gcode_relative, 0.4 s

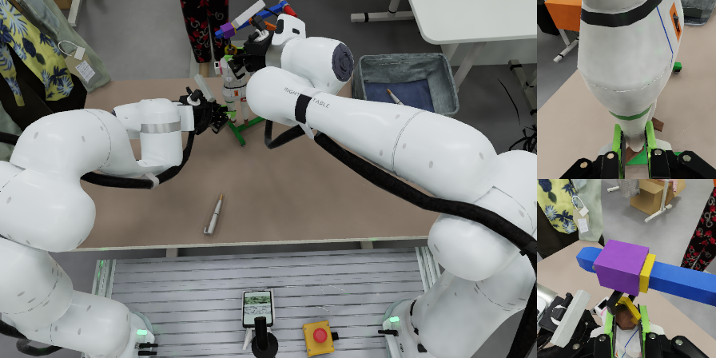R 584 59 339, 58 65 -50, 75 -66 1, 25. L 583 90 114, 44 -77 -47, -87 -50 0, 22. Camera -140 -8 1093, 45 -1 -89, -4 -100 -1

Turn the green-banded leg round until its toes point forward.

T1 G91 G1 X-0.4 Y0.1 Z-0.7 A0.0 B0.0 C0.0 S0.4
T2 G91 G1 X0.2 Y-0.7 Z1.2 A0.2 B0.2 C0.4 S36.7
